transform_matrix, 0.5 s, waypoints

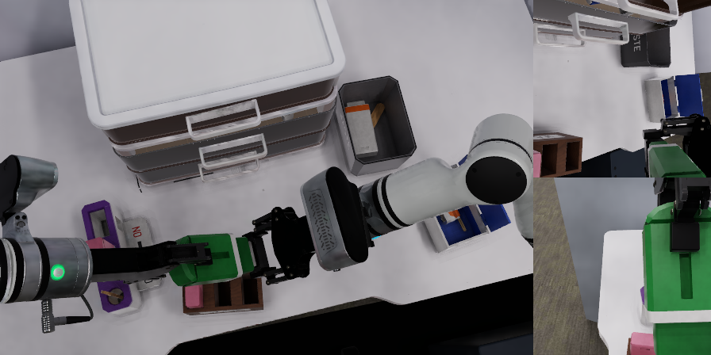R 267 13 242, 0 71 -70, 100 1 1, 44. L 263 95 323, -2 -71 -70, 0 -70 71, 33. Camera 159 27 978, 27 -6 -96, -21 -98 0
right matrix: -0.017 1.000 -0.003 0.267 0.704 0.014 0.710 0.013 0.710 0.010 -0.705 0.242; gripper: 0.044
left matrix: 1.000 -0.002 -0.020 0.263 -0.016 -0.704 -0.710 0.095 -0.013 0.710 -0.704 0.323; gripper: 0.033

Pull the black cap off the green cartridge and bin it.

right matrix: -0.017 1.000 -0.002 0.267 0.705 0.014 0.709 0.012 0.709 0.011 -0.705 0.240; gripper: 0.000
left matrix: 1.000 0.001 -0.018 0.263 -0.012 -0.707 -0.707 0.110 -0.014 0.707 -0.707 0.336; gripper: 0.000
